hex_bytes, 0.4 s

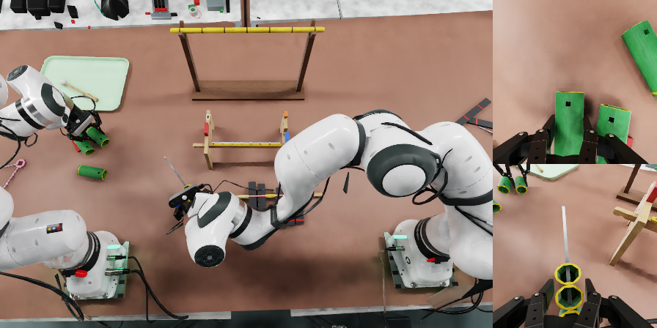R -202 960 255, -29 73 62, 86 -9 51, 49. L -600 1020 508, 19 98 -10, -60 4 -80, 40. Camera 1039, -2 93 36, 100 2 0

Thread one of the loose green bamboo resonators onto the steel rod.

8047F081D8B67047E473E800800800800800800FFE
